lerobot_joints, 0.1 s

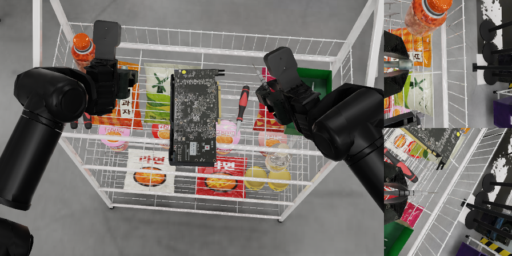R joints -48 -31 52 -85 -57 59 -15, 624 -119 90, 59 23 -77, 51 -85 14, 9. L joints -41 25 -30 -75 71 62 40, 640 216 75, 57 -1 -82, -3 -100 -1, 14. Camera 138 14 1090, 35 3 -94, 8 -100 0
{"right_j1.pos": -48.1, "right_j2.pos": -30.7, "right_j3.pos": 52.1, "right_j4.pos": -85.2, "right_j5.pos": -57.3, "right_j6.pos": 59.1, "right_j7.pos": -14.7, "right_grip.pos": 9, "left_j1.pos": -41.4, "left_j2.pos": 25.1, "left_j3.pos": -30.3, "left_j4.pos": -74.7, "left_j5.pos": 70.7, "left_j6.pos": 62.4, "left_j7.pos": 40.4, "left_grip.pos": 15}

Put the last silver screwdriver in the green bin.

{"right_j1.pos": -44.0, "right_j2.pos": -30.5, "right_j3.pos": 44.7, "right_j4.pos": -85.3, "right_j5.pos": -63.8, "right_j6.pos": 61.2, "right_j7.pos": -24.6, "right_grip.pos": 0, "left_j1.pos": -41.4, "left_j2.pos": 25.1, "left_j3.pos": -30.3, "left_j4.pos": -74.7, "left_j5.pos": 70.7, "left_j6.pos": 62.4, "left_j7.pos": 40.4, "left_grip.pos": 0}
